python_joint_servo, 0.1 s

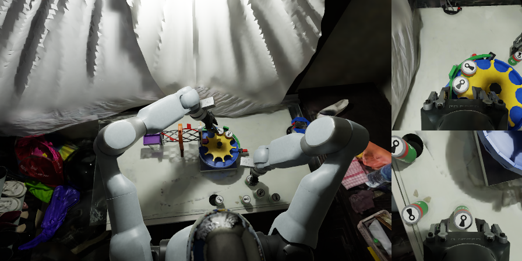R joints -117 -69 36 120 87 -19 -9, 321 -256 54, 0 0 -100, 97 -25 0, 53. L joints -41 -76 97 -69 -78 25 46, 553 -101 203, 0 -49 -87, -100 0 0, 46. Camera 14 46 1230, 46 -3 -89, -8 -100 0
right.servo_j([-2.051, -1.208, 0.633, 2.095, 1.513, -0.325, -0.155])
right.gripper.move(0.053)
left.servo_j([-0.713, -1.333, 1.689, -1.203, -1.367, 0.438, 0.806])
left.gripper.move(0.046)

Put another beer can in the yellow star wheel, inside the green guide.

right.servo_j([-2.067, -1.208, 0.636, 2.088, 1.513, -0.321, -0.144])
left.gripper.move(0.045)
